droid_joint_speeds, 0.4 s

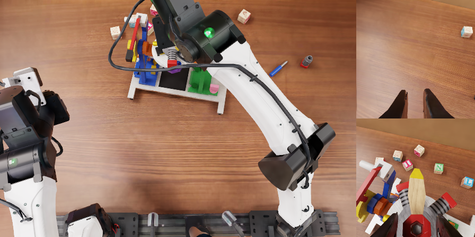R joints 38 120 131 -59 16 17, 452 49 294, 67 19 -72, 26 -97 -1, 35. L joints 17 55 50 -33 0 -1, 297 347 241, 76 24 -61, 30 -95 1, 16. Camera 37 35 886, 30 0 -95, -1 -100 -1

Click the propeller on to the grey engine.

[0.00, -0.02, -0.04, 0.02, 0.00, 0.00, 0.66, 0.00, 0.00, 0.00, 0.00, 0.00, 0.00, 0.82]
